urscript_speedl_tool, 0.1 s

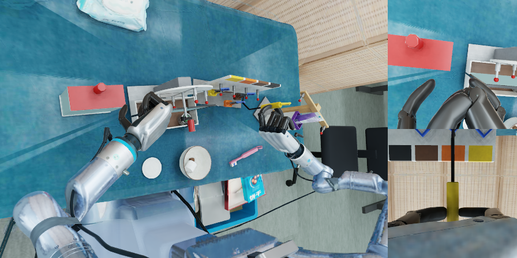R 610 505 111, 3 29 96, -100 2 3, 15, tips -5 100 108, -24 112 138, -25 80 84, -39 82 69, -57 80 61. L 227 577 90, 1 96 30, 96 -9 26, 43, tips 29 90 120, 56 124 142, 46 80 85, 53 84 62, 67 80 48. Camera 797, 55 83 6, 83 -55 0

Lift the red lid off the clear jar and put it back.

speedl(in_tool([0.005, 0.006, -0.010, 0.00, 0.00, 0.00]), a=5) # right
rq_move(254) # right
set_thumb([0.000, 0.000, 0.000]) # right
set_index([0.000, 0.000, 0.000]) # right
set_middle([0.000, 0.000, 0.000]) # right
set_ring([0.000, 0.000, 0.000]) # right
set_little([0.000, 0.000, 0.000]) # right
speedl(in_tool([0.073, -0.088, 0.045, 0.12, -0.37, -0.11]), a=5) # left
rq_move(133) # left
set_thumb([0.000, 0.000, 0.000]) # left
set_index([0.000, 0.000, 0.000]) # left
set_middle([0.000, 0.000, 0.000]) # left
set_ring([0.000, 0.000, 0.000]) # left
set_little([0.000, 0.000, 0.000]) # left
